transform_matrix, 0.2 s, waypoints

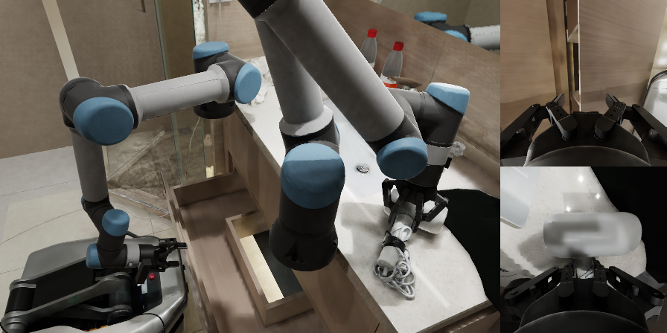R 218 -387 673, -21 -21 -95, 56 -83 6, 33. L -238 40 241, 90 -1 -44, -44 1 -90, 85. Camera -293 -744 1270, 29 71 -64, 93 -37 0
right matrix: 0.800 0.561 -0.213 0.218 0.523 -0.826 -0.210 -0.387 -0.294 0.057 -0.954 0.673; gripper: 0.033
left matrix: -0.007 -0.436 0.900 -0.238 -1.000 0.006 -0.005 0.040 -0.003 -0.900 -0.436 0.241; gripper: 0.085

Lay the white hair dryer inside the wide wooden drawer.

right matrix: 0.799 0.563 -0.213 0.218 0.525 -0.825 -0.210 -0.387 -0.294 0.056 -0.954 0.672; gripper: 0.000
left matrix: -0.003 -0.438 0.899 -0.245 -1.000 0.005 -0.001 0.040 -0.004 -0.899 -0.438 0.286
